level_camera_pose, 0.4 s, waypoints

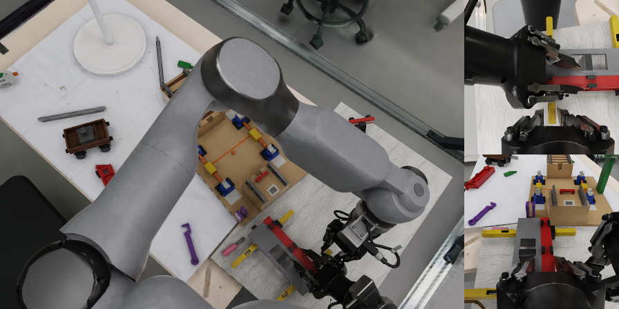R 147 963 142, -51 64 57, 75 0 67, 30. L 215 974 141, -24 95 -21, -66 0 75, 21. Camera 1016, 0 93 37, 100 0 0
R537741286449564557575500567030 L554743285476595479434500575021

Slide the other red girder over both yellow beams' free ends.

R537741285449564557575500567019 L555737287477595479434500575023
